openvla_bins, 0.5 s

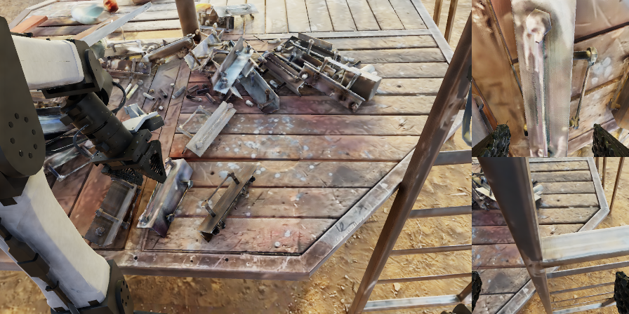R 333 -99 392, 12 -27 96, 99 6 -11, 94. L -163 39 626, 43 66 61, 86 -10 -50, 59. Camera 561, -7 -65 -76

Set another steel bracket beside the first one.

128 128 128 128 128 128 255 135 139 137 129 129 129 162
